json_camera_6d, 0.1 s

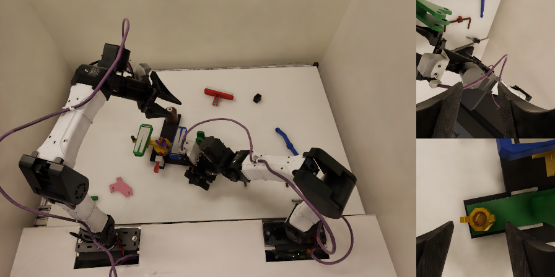R -34 126 955, -65 16 75, 33 -82 47, 67. L -103 -91 777, 79 14 60, 52 -69 -51, 46. Camera 945, -1 -51 -86
{"right": {"position": [-0.034, 0.126, 0.955], "rotation": [-0.686, -0.553, -0.474, 0.334, -0.817, 0.469], "gripper": 0.067}, "left": {"position": [-0.103, -0.091, 0.777], "rotation": [-0.340, -0.712, 0.615, 0.516, -0.688, -0.511], "gripper": 0.046}}

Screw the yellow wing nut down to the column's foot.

{"right": {"position": [-0.037, 0.119, 0.958], "rotation": [-0.672, -0.564, -0.480, 0.350, -0.813, 0.465], "gripper": 0.067}, "left": {"position": [-0.103, -0.091, 0.777], "rotation": [-0.340, -0.713, 0.614, 0.516, -0.687, -0.512], "gripper": 0.046}}
